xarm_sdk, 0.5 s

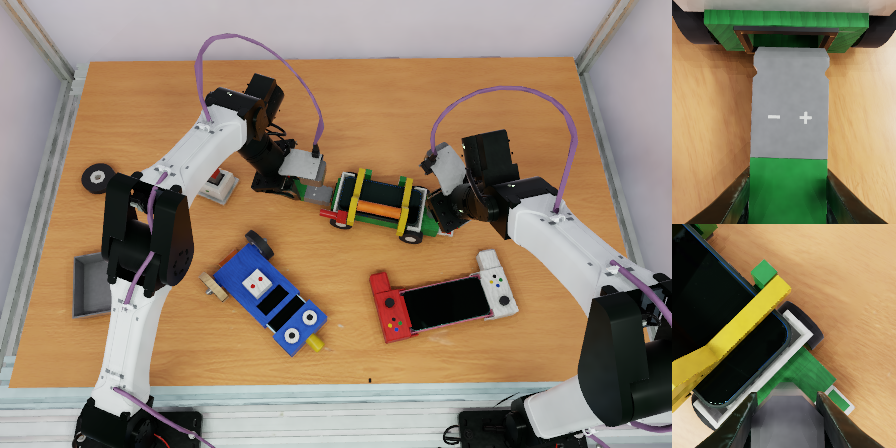R 380 -191 88, 42 27 -87, 53 -85 -1, 30. L 435 63 37, -11 -45 -89, -97 23 1, 34. Camera 0 -3 863, 40 -1 -92, -1 -100 1
right.set_servo_cartesian([379.8, -191.5, 88.2, -179.3, -29.9, 31.6])
right.set_gripper_position(275)
left.set_servo_cartesian([434.9, 63.2, 37.0, 179.5, -27.4, -102.8])
left.set_gripper_position(310)

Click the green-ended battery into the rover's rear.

right.set_servo_cartesian([379.8, -191.5, 88.2, -179.2, -29.9, 31.6])
right.set_gripper_position(142)
left.set_servo_cartesian([437.0, 61.1, 41.0, 180.2, -27.2, -103.6])
left.set_gripper_position(177)
